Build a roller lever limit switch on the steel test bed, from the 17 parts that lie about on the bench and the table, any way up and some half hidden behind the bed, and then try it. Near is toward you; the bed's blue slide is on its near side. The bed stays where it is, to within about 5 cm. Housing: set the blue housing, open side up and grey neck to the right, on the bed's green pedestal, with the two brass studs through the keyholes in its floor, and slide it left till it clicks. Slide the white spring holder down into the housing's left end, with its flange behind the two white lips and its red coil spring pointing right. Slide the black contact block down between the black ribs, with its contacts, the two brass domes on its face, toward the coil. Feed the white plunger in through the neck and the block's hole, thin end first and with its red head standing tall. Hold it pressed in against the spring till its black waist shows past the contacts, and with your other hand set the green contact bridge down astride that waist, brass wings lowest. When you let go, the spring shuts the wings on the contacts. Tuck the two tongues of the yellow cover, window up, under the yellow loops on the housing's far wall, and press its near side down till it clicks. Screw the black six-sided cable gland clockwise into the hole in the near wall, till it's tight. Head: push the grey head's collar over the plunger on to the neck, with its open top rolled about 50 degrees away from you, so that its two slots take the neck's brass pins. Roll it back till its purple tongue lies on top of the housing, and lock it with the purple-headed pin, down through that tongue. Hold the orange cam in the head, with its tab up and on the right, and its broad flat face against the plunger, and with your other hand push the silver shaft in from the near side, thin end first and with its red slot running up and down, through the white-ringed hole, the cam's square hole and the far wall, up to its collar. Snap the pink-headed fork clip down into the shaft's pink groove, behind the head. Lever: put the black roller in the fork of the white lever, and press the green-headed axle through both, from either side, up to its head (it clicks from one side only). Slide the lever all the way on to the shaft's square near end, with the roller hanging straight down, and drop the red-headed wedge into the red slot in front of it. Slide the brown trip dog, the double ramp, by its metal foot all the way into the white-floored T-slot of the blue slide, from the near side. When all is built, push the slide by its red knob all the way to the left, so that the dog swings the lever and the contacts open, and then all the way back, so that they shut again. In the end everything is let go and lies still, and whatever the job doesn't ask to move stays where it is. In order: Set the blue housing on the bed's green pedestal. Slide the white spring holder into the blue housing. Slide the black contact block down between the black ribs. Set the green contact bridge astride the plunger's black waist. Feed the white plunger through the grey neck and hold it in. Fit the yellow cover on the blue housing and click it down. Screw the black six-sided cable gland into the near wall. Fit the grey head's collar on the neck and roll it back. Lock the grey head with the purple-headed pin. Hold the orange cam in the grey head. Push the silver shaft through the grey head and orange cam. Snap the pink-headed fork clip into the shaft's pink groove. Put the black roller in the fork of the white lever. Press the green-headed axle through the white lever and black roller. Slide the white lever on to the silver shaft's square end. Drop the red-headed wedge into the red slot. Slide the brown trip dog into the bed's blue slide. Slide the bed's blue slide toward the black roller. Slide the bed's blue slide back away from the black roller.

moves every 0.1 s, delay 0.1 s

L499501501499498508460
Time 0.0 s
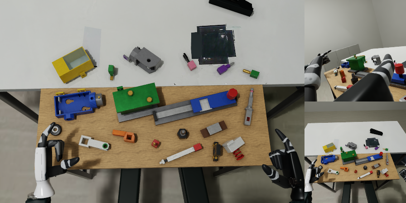C573 R580715280420469551544527585098e598736176 L445711285573453549443498582099e435742181

L497503503499496516460
L494503504500496520460
L491504506501496520468
L491504507502496520482
L491504507503496520500
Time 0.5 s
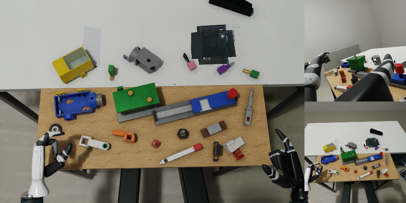C573 R580715280420469551544527585098e598736176 L445714287580474553442483580026e430740182

L490505508504497520500
L490506508504497520500
L489506509505498520500
L490505509506498520500
L489506510507498520500
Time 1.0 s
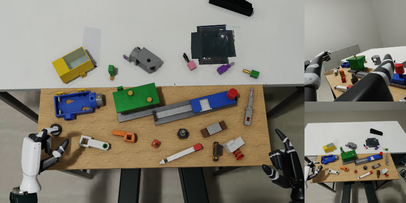C573 R580715280420469551544527585098e598736176 L441718290583498556449458575024e423739186

L490506509507499519500e477490508
L490507509507500519500e472487507
L491508508506501520500
L492508509507501519500
L492507509508501518500e465478509
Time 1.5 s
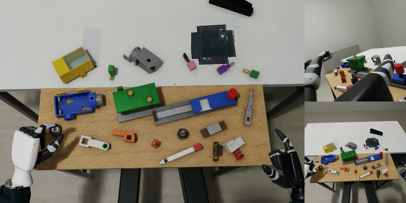C573 R580715280420469551544527585098e598736176 L437721294579518558466434567024e414734190

L492508509508503519500e460472511
L492510508506504520500
L492509509507504520500
L492508509508504519500
L492508509507504519500
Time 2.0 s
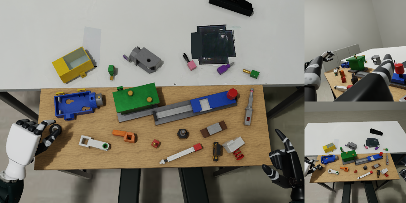C573 R580715280420469551544527585098e598736176 L434725298574533559489419558024e401726195

L492508509507504519500
L493507509508505518500e480479519
L492507510508506518500e480477521
L491508510507506520500
L491507511507506519500
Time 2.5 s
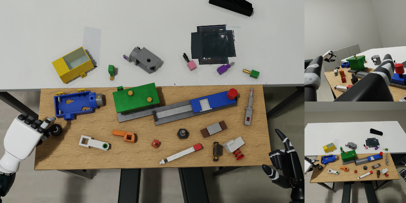C573 R580715280420469551544527585098e598736176 L431731302565548559523414545024e392716204

L492506511507506518500
L492506511506507518500e485476523
L493505510506507518500e484472524
L491507510506508520500
L493507510505508520500
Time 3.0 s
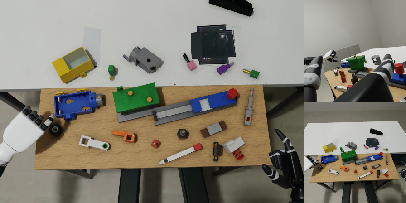C573 R580715280420469551544527585098e598736176 L427735306555561558554422531024e387708214

L493506512505508519500
L494505512505508518500e493477524
L493505512504508518500e493475524
L494507510502509520500
L495506512502509520500
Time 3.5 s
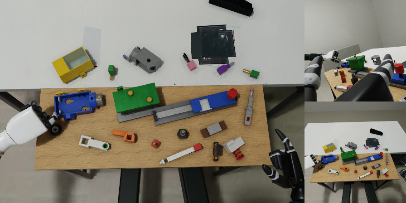C573 R580715280420469551544527585098e598736176 L425741310543571556577439519024e385700223

L497505512502508518500
L498504510501506515500e499481519
L498503508500505512500e498481516
L498503506500504508500
L499502507501502505500
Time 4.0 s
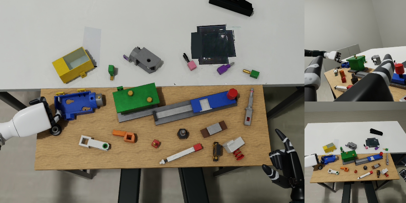C573 R580715280420469551544527585098e598736176 L424745314527581552593464507024e384693232

L500505505500501505500
L502507504500502504500e501493510
L502505504500502503500e501491510
L501502503
L500498502
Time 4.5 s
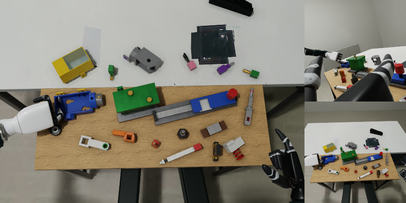C573 R580715280420469551544527585098e598736176 L424748316524583551595470505024e385691236

L499498501
L499499501
hold
L499499500
L499499500
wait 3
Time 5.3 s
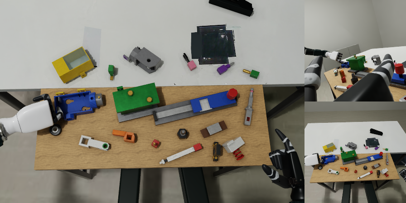C573 R580715280420469551544527585098e598736176 L424747316523583551595470504024e385690237

L500505503
L500509506500499501500
L502510506
L505509504
L504508504
L503508504e504500509
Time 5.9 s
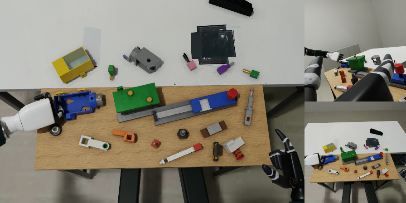C573 R580715280420469551544527585098e598736176 L423750319522583552595471507024e387692238

L503506503e503498508
L504505502
L504503502
L504503502
L504503502
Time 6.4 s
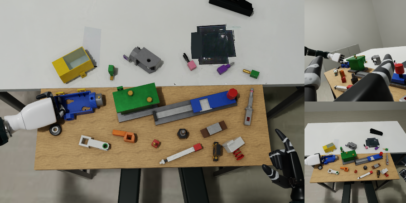C573 R580715280420469551544527585098e598736176 L424753320521583552596472506024e388693241

L503502501500501500478
L503501500500501500478
L503501499
L502501499
L502501499
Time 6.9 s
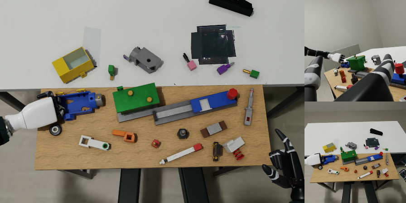C573 R580715280420469551544527585098e598736176 L424753321521583552596472507003e389693241

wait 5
L501488500
L500476500
L500459500
L499444504
L506436505503499499500
L512436505503499499500
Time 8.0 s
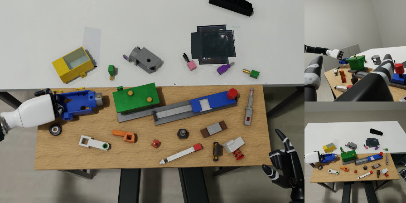C573 R580715280420469551544527585098e598736176 L426741319521584550596472506003e385685239

L523440503503499499500e492459498
L530443502502498500500e495460501
L538450501
L545455501503500500500
L545467500502500499500
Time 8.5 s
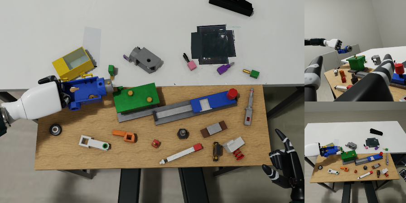C573 R580715280420469551544527585098e598736176 L438718320519584551596473510003e382670239

L543476500502500499500e507486515
L539483500e508486517
L539488500501500500500
L541491500501499499500
L542495499
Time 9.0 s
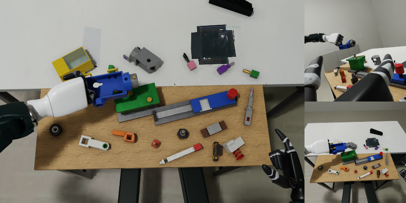C573 R580715280420469551544527585098e598736176 L457711319517583553596473512003e386666246

L541503498501500498500
L537508499e516506523
L533511499500499499500e516506521
L520507499
L514507500
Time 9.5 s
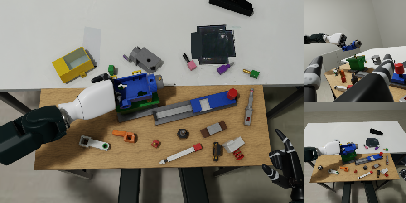C573 R580715280420469551544527585098e598736176 L473715319517583553595473513003e392670256

L509509501
L506512501
L505512500
L502508501
L501506502
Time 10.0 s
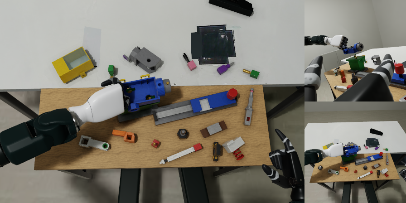C573 R580715280420469551544527585098e598736176 L478720318518583553595472512003e395674258

L499505502
L499506502
L499507502
L500506502
L500503501
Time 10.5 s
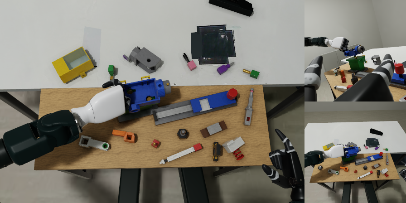C573 R580715280420469551544527585098e598736176 L478723318517583553595473513003e396676259

hold
L500498501
L500497502
L500497502
L500497501
L500498501
L499498501
hold
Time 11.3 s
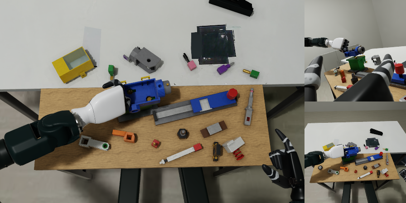C573 R580715280420469551544527585098e598736176 L478724319517583553595472513003e396677259

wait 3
L500503501500498499500
L500506502
L499507501500498499500
L500505500
L499503499
L499502500
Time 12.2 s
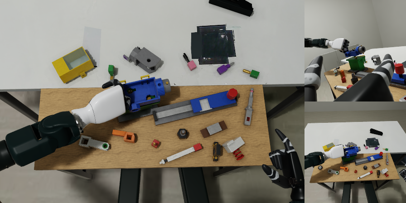C573 R580715280420469551544527585098e598736176 L478725319518582554594470515003e396679258

hold
L499502500
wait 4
L500502500
L500503499
L500504499
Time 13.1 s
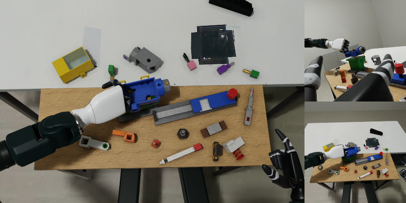C573 R580715280420469551544527585098e598736176 L478725319517582554594470515003e396679258

L500504499
L500505499
L500505499
L500505499
L501505499
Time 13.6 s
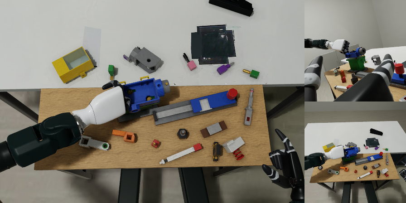C573 R580715280420469551544527585098e598736176 L478727319517582554594470515003e396680258

L500505498
L500505497
L499506496
L499507496
L499507496
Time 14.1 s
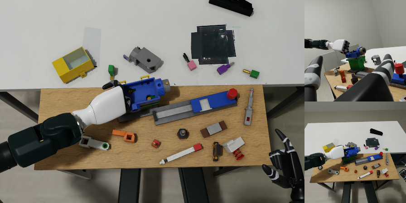C573 R580715280420469551544527585098e598736176 L478727320517581556594469515003e396681258

L499506496
L499507495
L499509495
L498509496
L500500500500500500500
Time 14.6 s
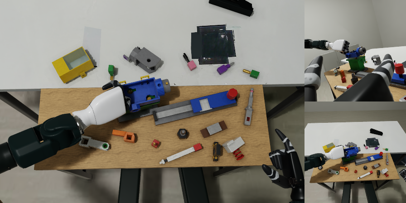C573 R580715280420469551544527585098e598736176 L478727320518581557594469515003e396681258

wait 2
L500502499
L499499499
L499496500
L499495498498500500500
L499493497496500500500
L499494498
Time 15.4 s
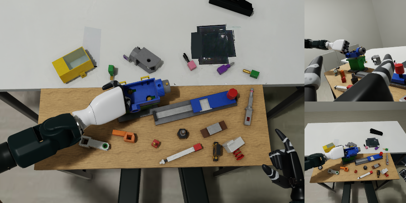C573 R580715280420469551544527585098e598736176 L478727319518582554594469515003e396681258

L499493501
L499496501
L499497501
L500497501
L500497501
L500497501
L500498500
hold
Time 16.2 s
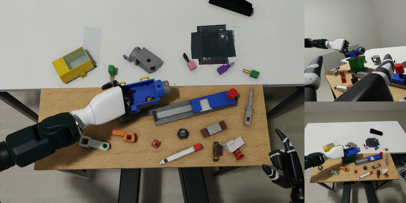C573 R580715280420469551544527585098e598736176 L477726318518583553594470516003e396679258

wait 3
L501501500
L503503499
L502504499
L502505499
L501506499
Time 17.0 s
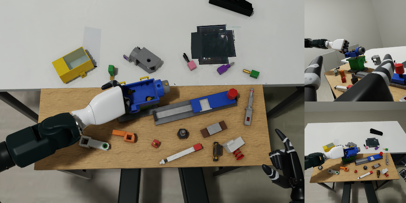C573 R580715280420469551544527585098e598736176 L477726318517583553594470516003e396680258

L501506499
L501506499
L502506499
L501506499
L501506499
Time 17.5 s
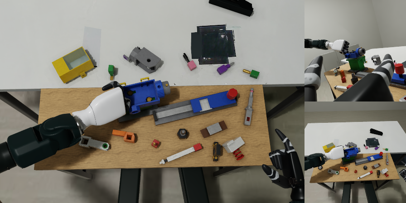C573 R580715280420469551544527585098e598736176 L478727318517583553594470517003e396680258

L500506499
L500507498
L500507498
L501507498
L501507498500500500500
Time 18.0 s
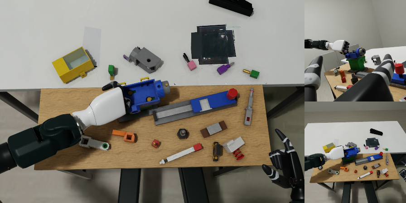C573 R580715280420469551544527585098e598736176 L478728319518582554594469516003e396681258

L501508498
L500509498
L500508498
L501508498
L501508498
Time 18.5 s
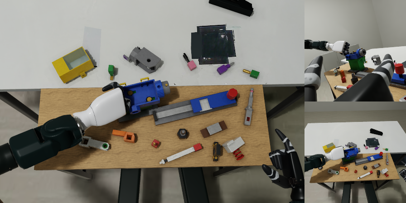C573 R580715280420469551544527585098e598736176 L478729319518582554593468517003e396682258

L501507498
L501505498
L501505498
L501505498
L501504498
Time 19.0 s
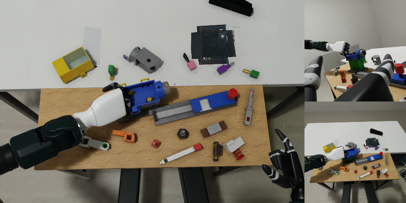C573 R580715280420469551544527585098e598736176 L478730319518582555593468517003e396683258

L500504498
L500500500
hold
hold
hold
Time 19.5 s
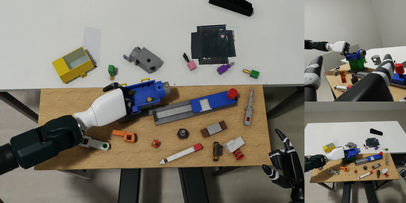C573 R580715280420469551544527585098e598736176 L478730319518582555593468516003e396683258

hold
L499500501500500500500
L497500501
L496500501
L495500500
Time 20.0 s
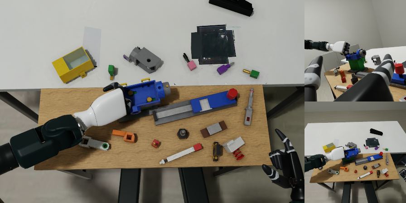C573 R580715280420469551544527585098e598736176 L478730319519582555594468516003e396683258

L495500500
L494500500
L494500499
L494500499
L494500499501499500500
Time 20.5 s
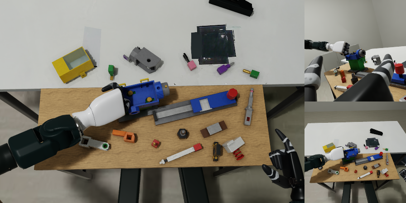C573 R580715280420469551544527585098e598736176 L477730319519582555594468515003e396683257

L493501499
L492501499500497502500
L491501500500497503500
L491501500500497503500
L491501500500498502500
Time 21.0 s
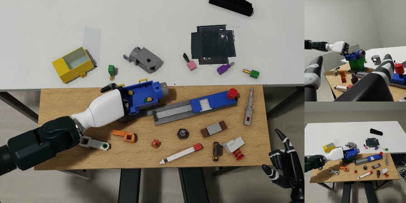C573 R580715280420469551544527585098e598736176 L476730318518582555593469517003e395682257

L500500500500500500500
L500500500
hold
L498500500
L499500502
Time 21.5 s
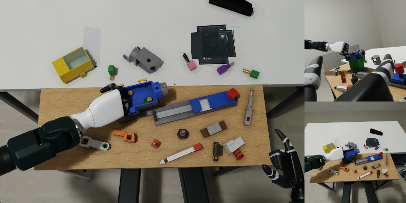C573 R580715280420469551544527585098e598736176 L476730318517582555594469517003e395682256

L500499504
L500499503
L499499503
L499500502
L499500502
L498500502
L498500502
L499500502
L499500502
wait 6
L497500501
L496500502
L496500501
L495500501
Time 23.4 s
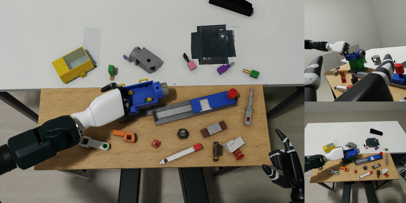C573 R580715280420469551544527585098e598736176 L476730319518582554594469516003e395682257

L494500500
L493499500501499501500
L492500501502499501500
L492501501503499500500
L491502501
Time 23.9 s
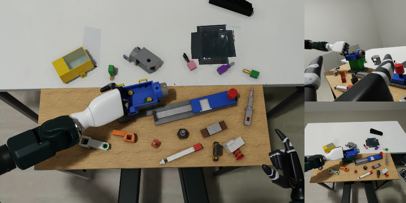C573 R580715280420469551544527585098e598736176 L476730318518582555594468516003e395682256

L490502500500498502500
L489502500499497505500
L488502501499497505500
L490502501500498502500
L490502501500499499500
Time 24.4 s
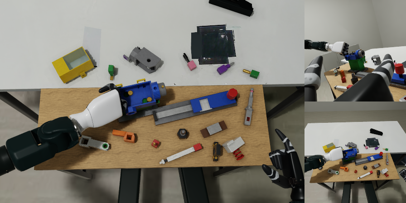C573 R580715280420469551544527585098e598736176 L475730318516582556594470517003e395682256

L490502500501499498500
L489502500
L490502500
L500500500500500500500
hold
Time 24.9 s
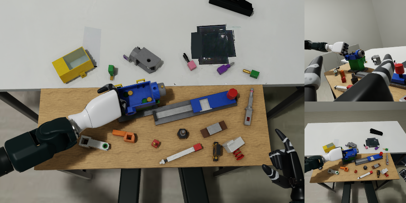C573 R580715280420469551544527585098e598736176 L474730318518581556593467516003e394683255

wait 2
L500499500
L501498500501500500500
L501498500501500500520
L501498500500501499520
L501498500500501499512
L504497497
L506497495
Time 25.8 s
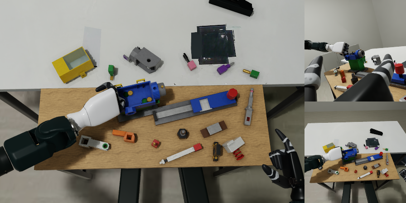C573 R580715280420469551544527585098e598736176 L473731320516581556593468518014e394682255

L506497495
L505498497
L503499498
L502500498
L502500499
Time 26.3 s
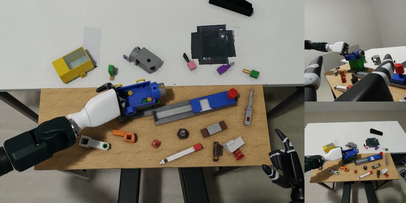C573 R580715280420469551544527585098e599736176 L474730319518581556593468517014e394682255

hold
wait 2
R500501500502497493460 L498490493
R499502501504494486460 L495481486
R500504502504493482471 L491477484499498495500
R500504504504492481490 L488477486497496489500
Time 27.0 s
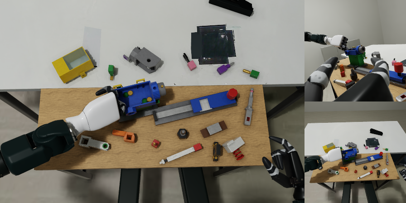C573 R580716280415477547544520588055e602734177 L474726315520581555593466516014e392680252

R499504504505492481500 L484480487496495485500
R499504504505492482500 L481486487495495484500
R499505504505492482500 L479490487494494483500
R499506505505492481500 L478491487494494483500e485505467
R499505505505492481500 L477492487494494484500e486506467
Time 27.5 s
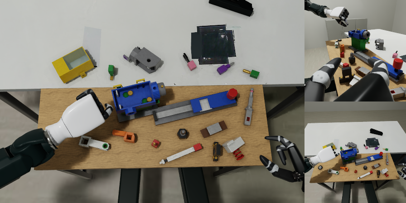C573 R579719281406502535535501594046e612730183 L467717308539577550578444526015e384677241

R499505505505491482500 L476494486493494483500
R499505505505492482500 L475495486493494483500
R499506505504492481500 L475495487493494484500
R498506504505492482500 L474495488493494484500
R498506505505492482500 L474495488494494484500e493499473
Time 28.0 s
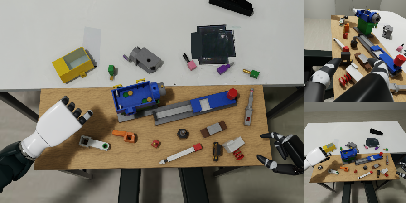C573 R577723283407529523520485597046e619725190 L458711302558567545555426539015e379677228

R498506505505492482500 L475496488494494485500e494500474
R498505505505492482500 L476497487493495484500
R499505505505492482500 L476497487493495484500
R498506505505492482500 L475498488493494484500
R498506506505492482500 L476498488493495484500
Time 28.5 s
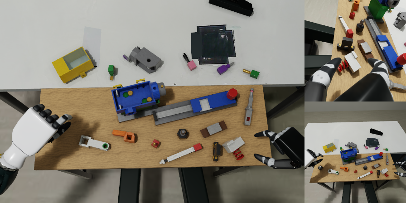C573 R576728284418555515501475597046e625721197 L448706297573551545527418550015e376676218

R498505505506491482500 L477497487493495484500
R498504505506491482500 L477497488493495484500
R497505505505492482500e514482518 L478497488493495484500e499501481
R497505506505492482500e514480518 L479498489493495484500e499504480
R500504507506492481500 L479498488493495483500
